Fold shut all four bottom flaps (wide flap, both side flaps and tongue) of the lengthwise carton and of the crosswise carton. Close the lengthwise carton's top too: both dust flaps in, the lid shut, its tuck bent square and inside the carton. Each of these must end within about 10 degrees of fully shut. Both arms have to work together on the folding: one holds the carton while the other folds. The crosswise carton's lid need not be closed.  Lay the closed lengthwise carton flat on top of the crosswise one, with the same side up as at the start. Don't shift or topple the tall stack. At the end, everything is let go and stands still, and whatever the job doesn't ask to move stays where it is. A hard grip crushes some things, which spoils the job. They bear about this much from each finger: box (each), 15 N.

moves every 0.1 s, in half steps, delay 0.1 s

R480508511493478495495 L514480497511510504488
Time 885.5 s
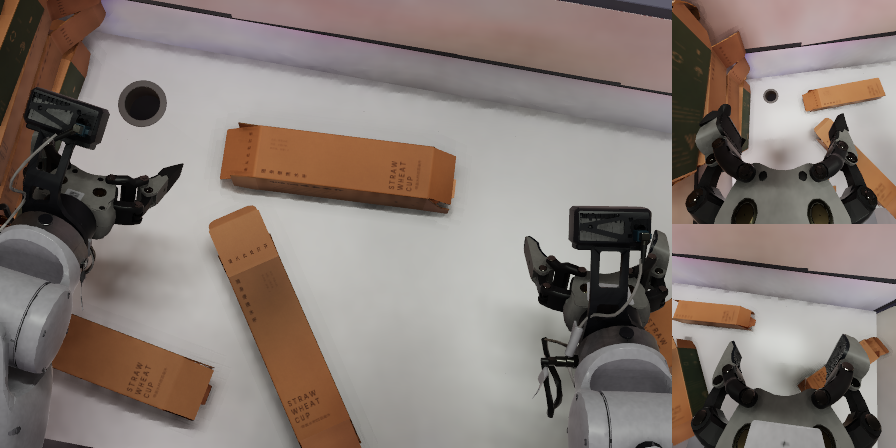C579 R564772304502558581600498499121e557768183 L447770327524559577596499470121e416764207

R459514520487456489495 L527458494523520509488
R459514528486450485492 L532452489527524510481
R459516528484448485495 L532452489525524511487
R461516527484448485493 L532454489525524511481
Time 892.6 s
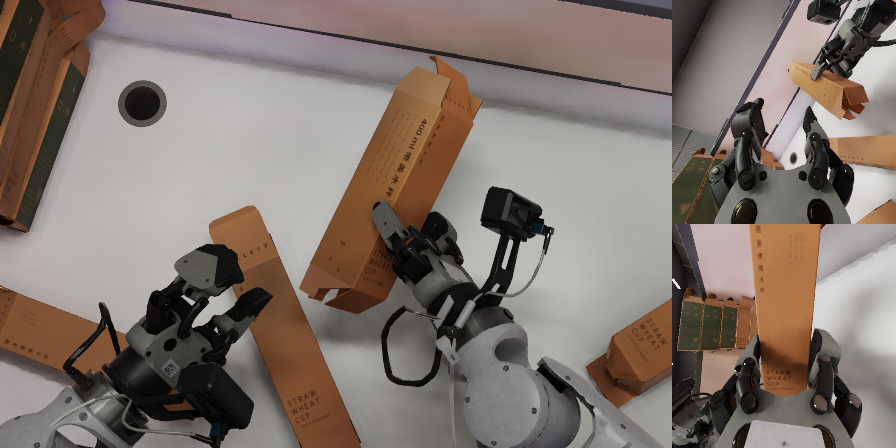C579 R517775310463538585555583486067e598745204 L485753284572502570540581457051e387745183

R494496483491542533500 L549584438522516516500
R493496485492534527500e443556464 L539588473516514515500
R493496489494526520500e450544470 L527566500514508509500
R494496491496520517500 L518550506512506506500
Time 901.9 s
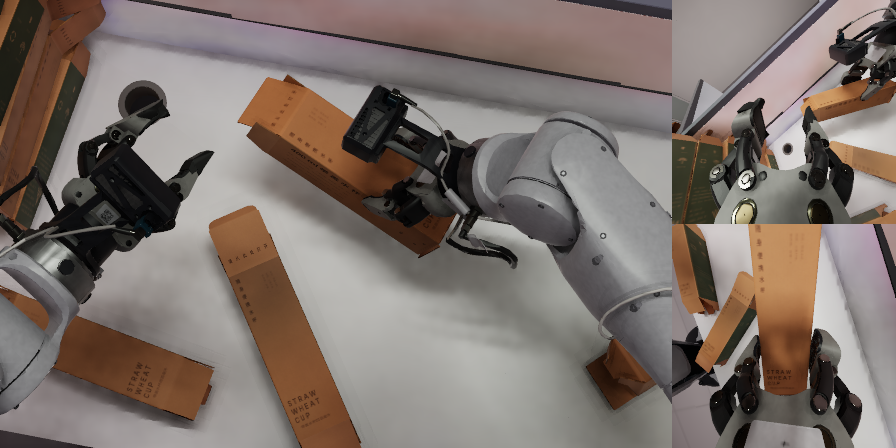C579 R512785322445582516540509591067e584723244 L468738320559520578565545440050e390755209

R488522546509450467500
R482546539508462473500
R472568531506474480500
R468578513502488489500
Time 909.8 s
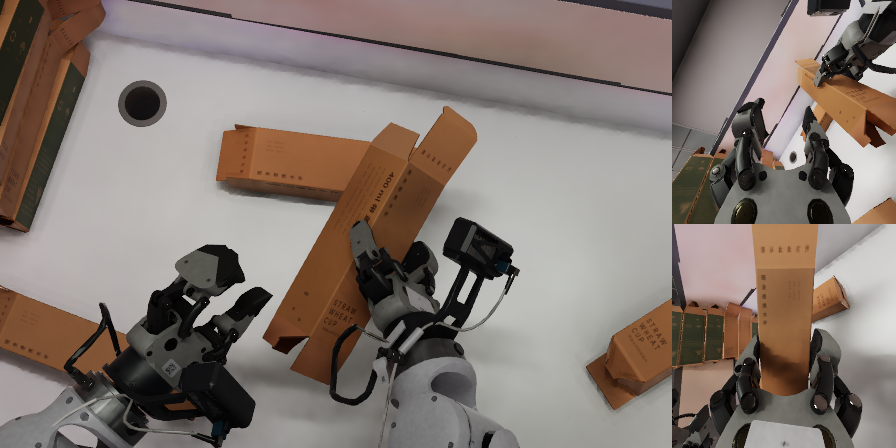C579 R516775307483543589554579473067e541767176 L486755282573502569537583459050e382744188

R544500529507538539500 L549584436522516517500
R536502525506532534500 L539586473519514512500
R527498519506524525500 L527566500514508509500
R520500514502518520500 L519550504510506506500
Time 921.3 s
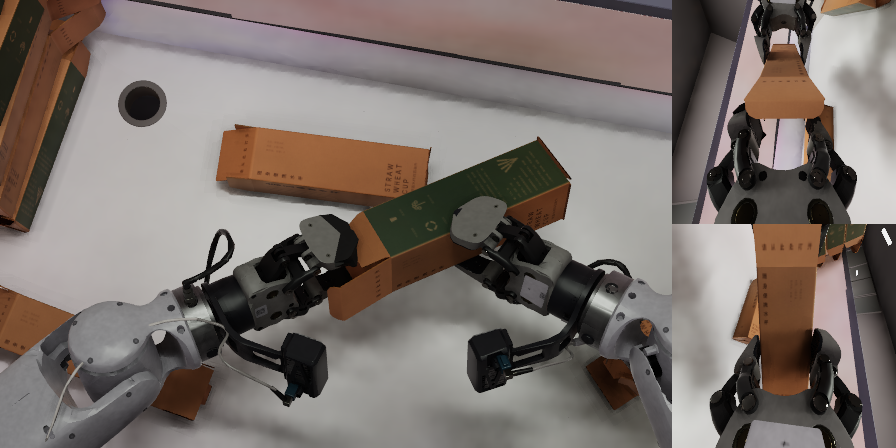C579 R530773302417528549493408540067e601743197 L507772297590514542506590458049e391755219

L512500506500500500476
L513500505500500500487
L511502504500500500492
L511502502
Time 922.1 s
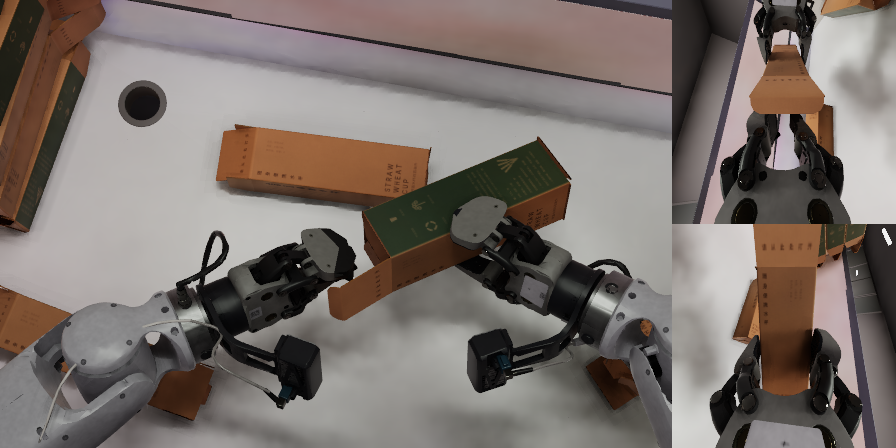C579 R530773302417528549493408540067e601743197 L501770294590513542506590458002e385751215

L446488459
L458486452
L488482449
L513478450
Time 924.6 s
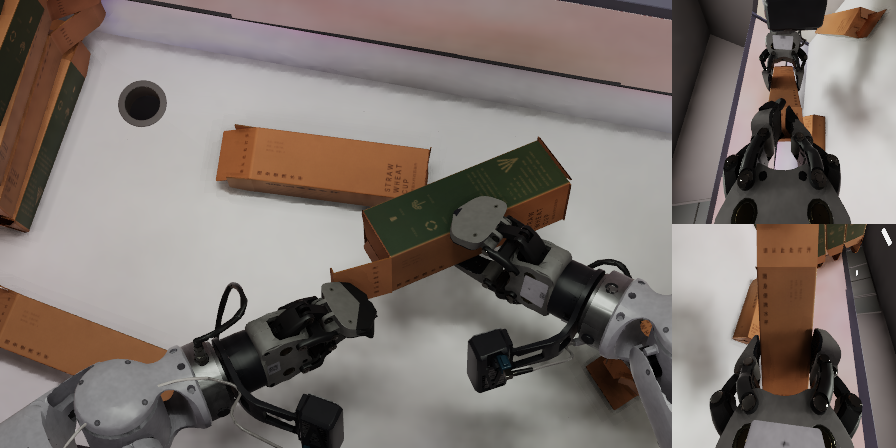C579 R530773302417528549493408539067e601743197 L509766286590514542505590457000e388754213

L485524559
L494520553
L498518548
L506510534
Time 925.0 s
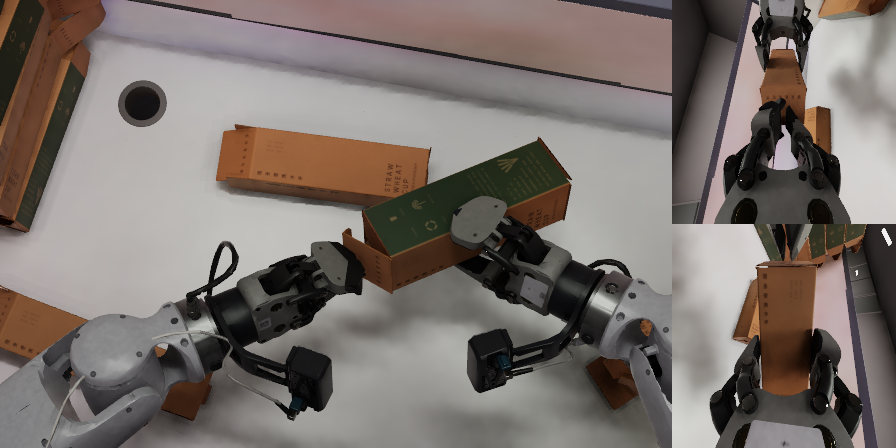C579 R530773302417528549493408539067e601743197 L508771296590514542505590457000e390755218

L511506522
L512502509
L512502506
L507500503
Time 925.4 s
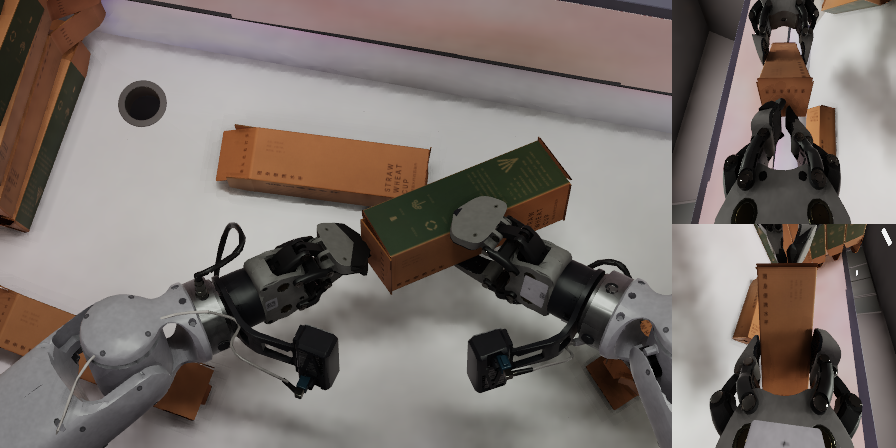C579 R530773302417528549493408539067e601743197 L510772299589514542506590458000e393756221

hold
hold
hold
L459492481
L418482463499498496500
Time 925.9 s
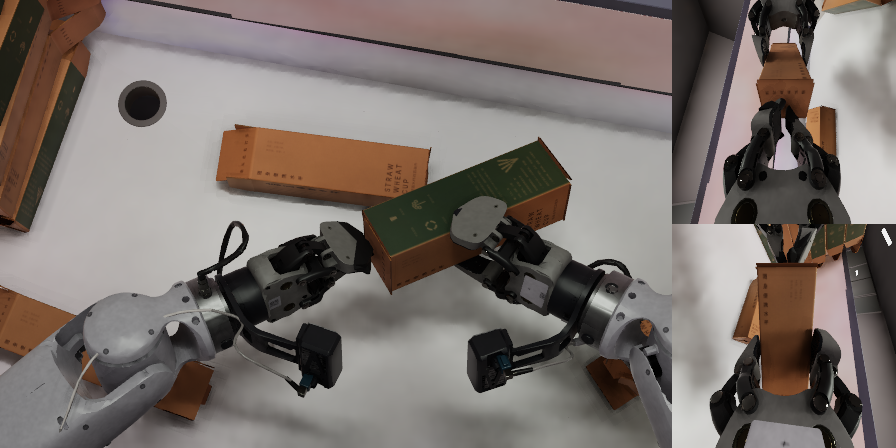C579 R530773302417528549493408539067e601743197 L505770297590513542507590458000e389753217

L407458478490486490500
L420432498482476484500
R483506506478508493500 L432412517479470478514
R466512512456516487500 L439412528476468477506
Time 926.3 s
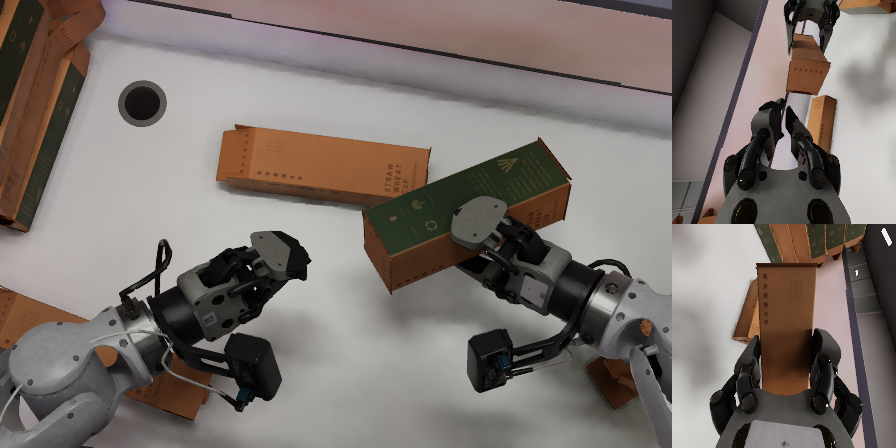C579 R529775302420534549492412547067e600745198 L491758297584509554523583450003e382749209

R452500515454516488500 L442416544480468476509
R453500519456518487500 L443420554480468476505
R453498521457518489500 L441426565481470478518
R449500520455518490500e487478587 L444424570483472479514
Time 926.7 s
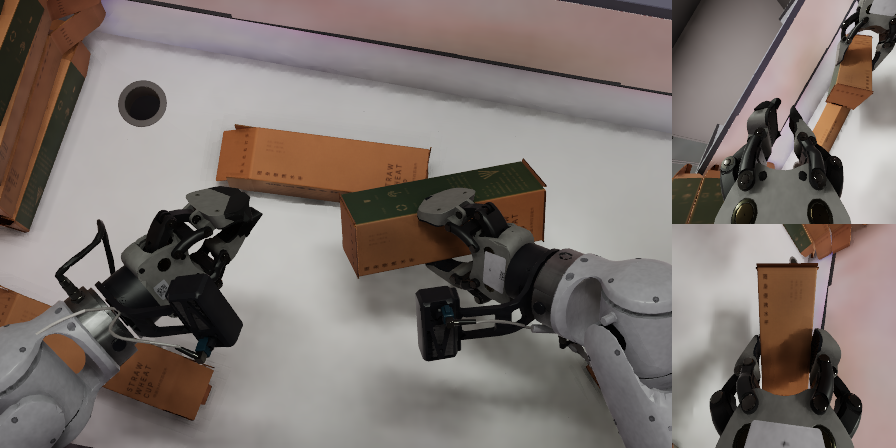C579 R519777305431560541494439579067e594747210 L478741310569507572551567445020e385751205

R455510518454516486500e498454601 L444426576483472479521
R461522519448518481500e479458605 L445424576484472477514
R459524520447518481500e459462610 L452434566487476480516
R453522521447518483500e449458610 L461442554491480486510
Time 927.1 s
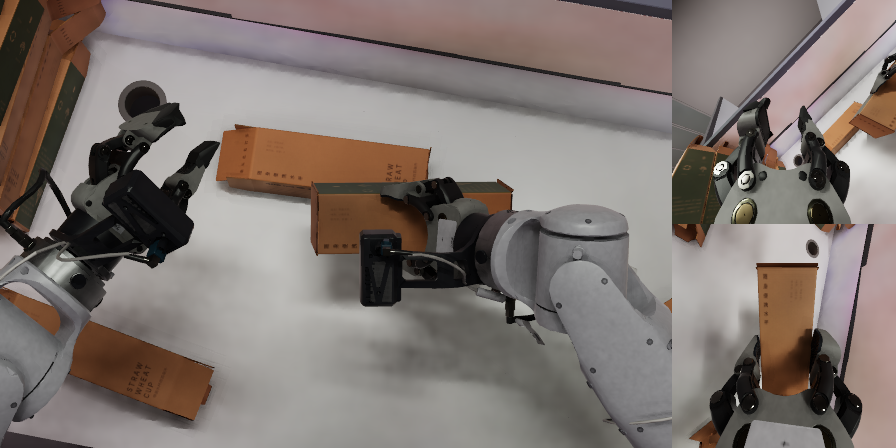C579 R510782308442578523502473596067e588741227 L468728324556508583569552449042e391755211

R460518521458514485500 L470458540491486490510
R468514520466512487500 L478466530494490491506
R476510514475510491500 L487482517499494494500
R482508510482506494500e476468540 L495492507
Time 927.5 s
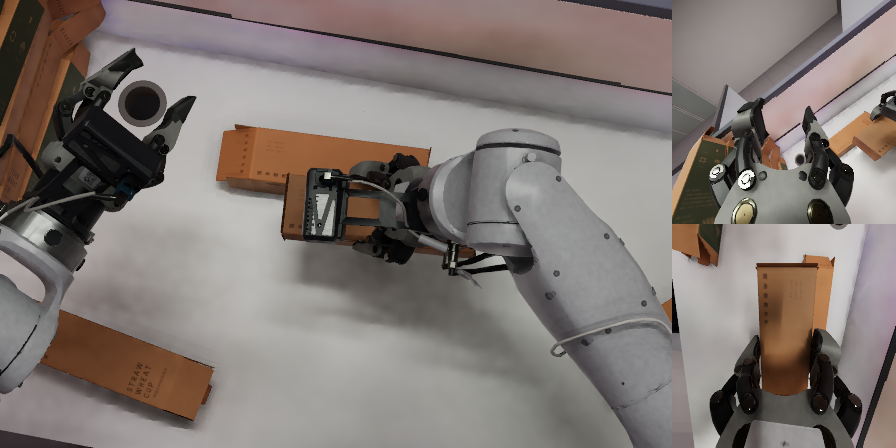C579 R505784311450586509508494599067e581736240 L464723329551508585574546451050e395757216

R493504506491504498500e493474522
R503500505
R505500503
hold
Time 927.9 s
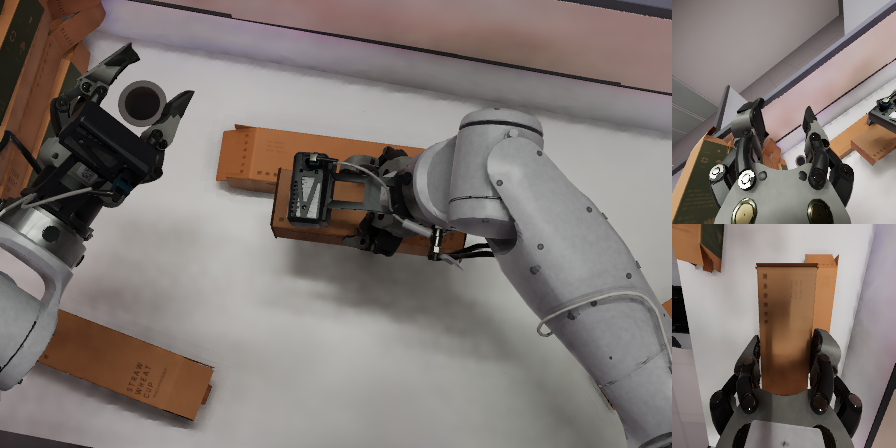C579 R504785312451587507510498599067e576733245 L464723329551508586574546451050e395758217

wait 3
R490504529
R480510556
R468510569
R466510569
R470516558e426464544
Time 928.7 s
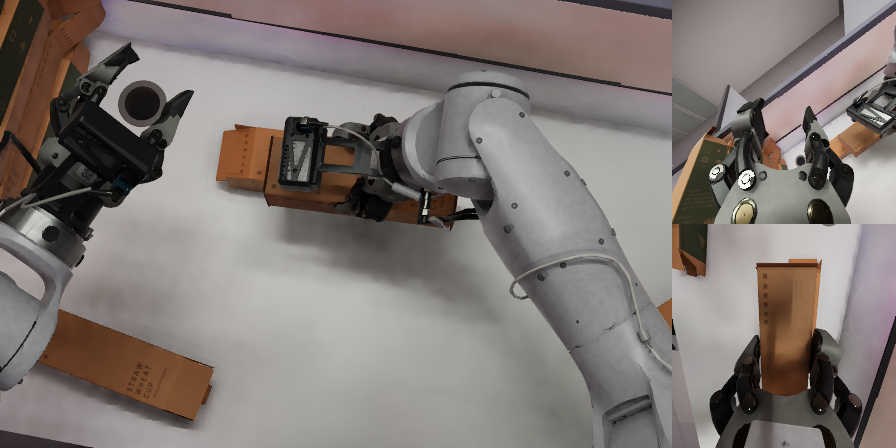C579 R499788325450586507510498599067e566729251 L464723329551508586574546452050e395758217

R474524547e430464536
R489532531
R489532517
R493528506e474474514
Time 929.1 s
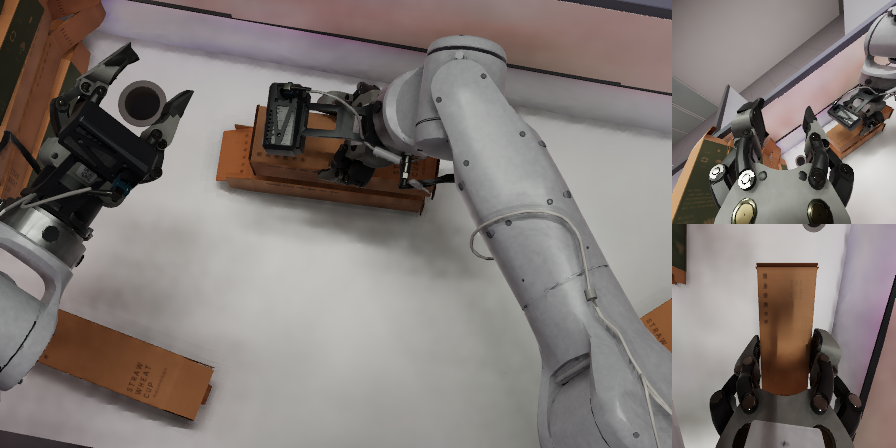C579 R496793331449586507510498599067e558725256 L464723329551508586574546452050e395758217

R500522502e484480510
R509512502501498496528
R502504502500498498528
R498500500500500498519
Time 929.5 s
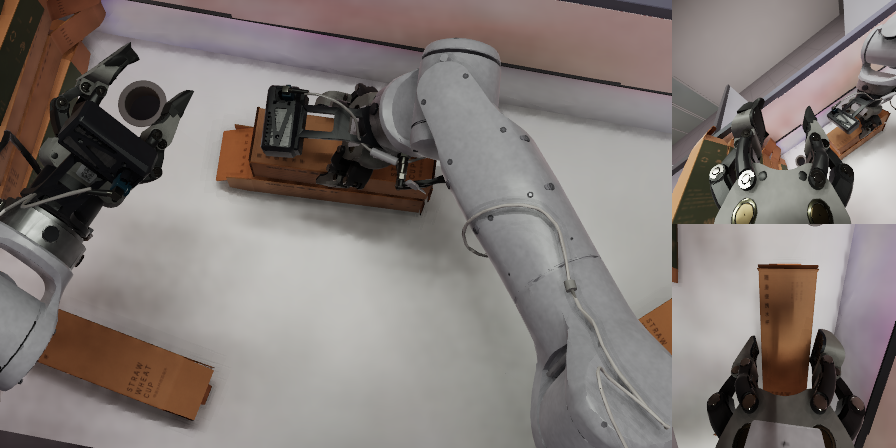C579 R496796331451587507510498599092e555723257 L464723329551508586574546452050e395758217

hold
hold
hold
hold
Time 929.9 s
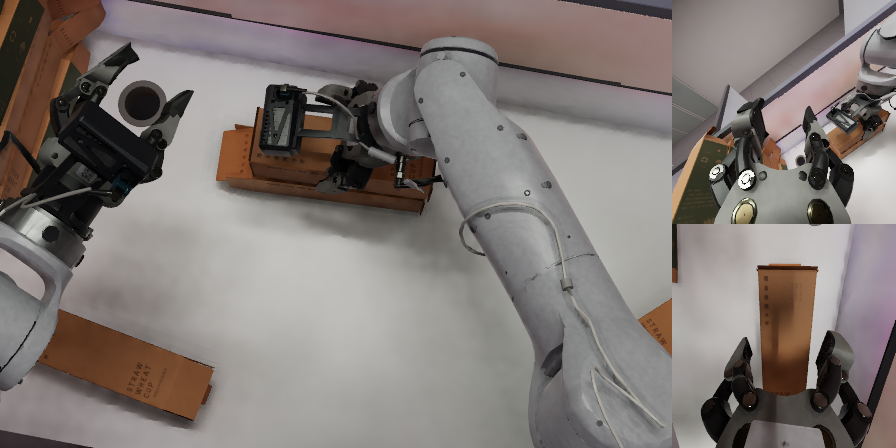C579 R496796331451587507510498599094e557721257 L464723329551508586574546452050e395758217

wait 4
R514460499
R530418495
R557408499502500510500
R578424499504500518500
R587454497504502518500
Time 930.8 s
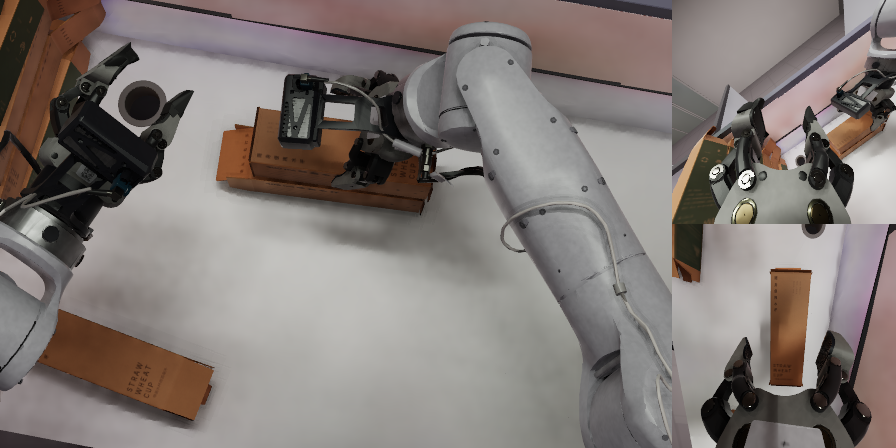C579 R504780329445583506509499600094e568716256 L464723329551508586574546452050e395758217

R583472495504502518500
R570486494502500510500
R561492498500500502500
R531494499
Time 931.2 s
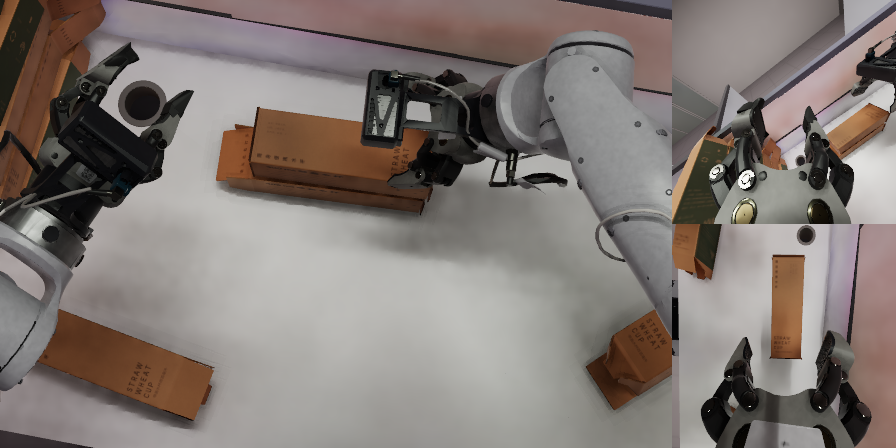C579 R517776328436576508510499599094e579704254 L464723329551508586574546452050e395758217

R515500503
hold
Re505508497
Re507510496
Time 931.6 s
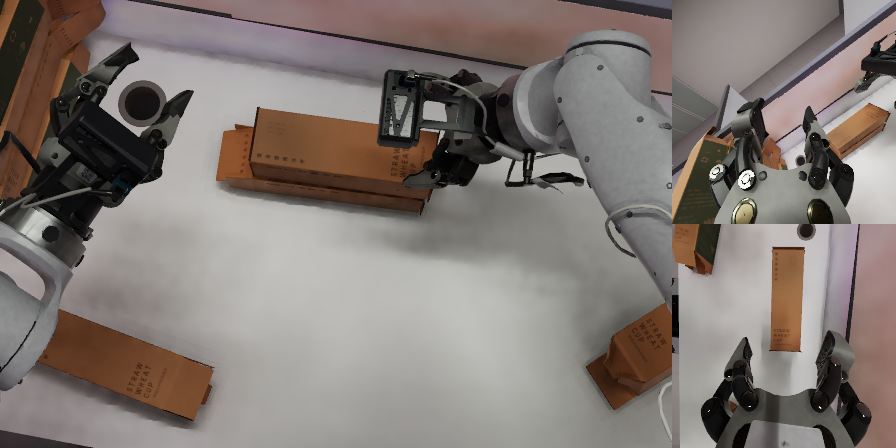C579 R518776328437577507510499600094e579700254 L464723329551508586574546452050e395758217

Re507510496
Re507510496
Re507510496
Re507510496
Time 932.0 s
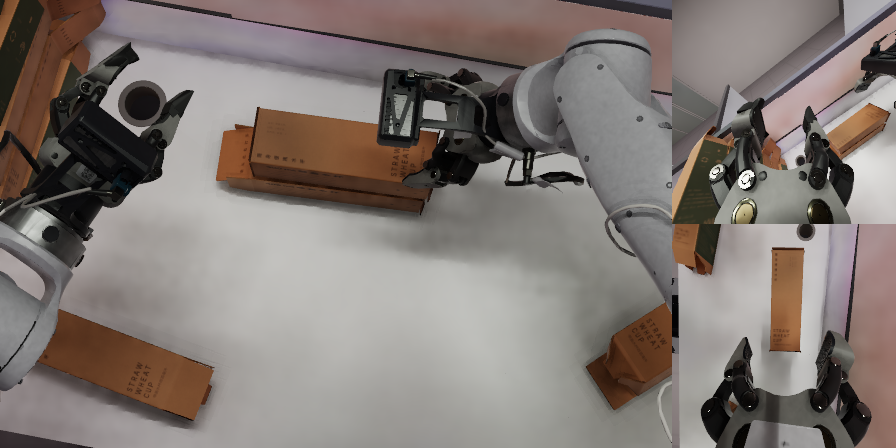C579 R518776329437577508510498600094e578699254 L464723329551508586574546452050e395758217

Re507510496
Re507510496
Re507510496
Re507510496
